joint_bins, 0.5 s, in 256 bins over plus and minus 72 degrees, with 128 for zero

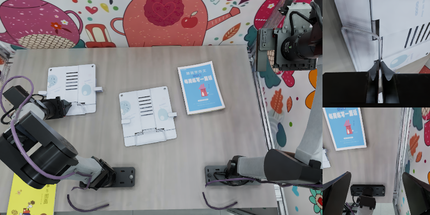R joints -12 85 110 -87 -6 -11, 276 -278 319, 48 1 -88, 1 -100 0, 87. L joints 46 93 47 -20 17 -53, 281 409 41, 49 8 -87, 86 7 50, 3. Camera -23 28 810, 35 0 -94, -2 -100 -1

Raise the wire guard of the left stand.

128 128 128 128 128 128 255 133 130 131 122 132 140 0
